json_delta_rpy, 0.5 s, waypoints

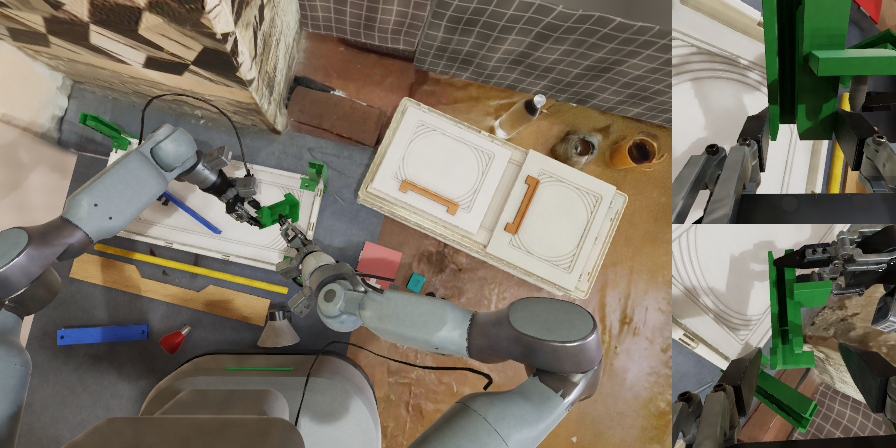R 385 -66 217, 61 45 -65, 45 48 75, 63. L 406 19 137, -43 -49 -76, -86 -3 51, 45. Camera 303 -199 1137, 9 2 -100, 0 -100 -2

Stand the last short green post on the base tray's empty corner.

{"right": {"position": {"x": -4.4, "y": -0.1, "z": -11.4}, "rotation": {"roll": -0.7, "pitch": -1.1, "yaw": 0.7}, "grip": 0.63}, "left": {"position": {"x": -0.6, "y": -0.1, "z": 0.2}, "rotation": {"roll": 0.1, "pitch": -0.1, "yaw": -0.1}, "grip": 0.00}}
